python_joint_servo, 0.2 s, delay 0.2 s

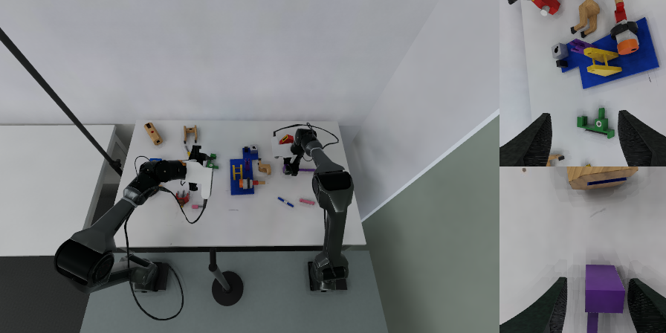R joints 7 127 -93 11 62 -91, 421 -210 31, -2 16 -99, 100 4 -2, 48. L joints -23 77 -59 -29 38 101, 315 96 221, 51 -48 -71, -78 10 -62, 53. Camera -120 -36 980, 50 -1 -87, 0 -100 1
right.servo_j([0.130, 2.210, -1.622, 0.190, 1.075, -1.593])
right.gripper.move(0.048)
left.servo_j([-0.400, 1.336, -1.025, -0.510, 0.665, 1.765])
left.gripper.move(0.053)

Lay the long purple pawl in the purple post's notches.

right.servo_j([0.135, 2.214, -1.591, 0.205, 1.024, -1.613])
right.gripper.move(0.049)
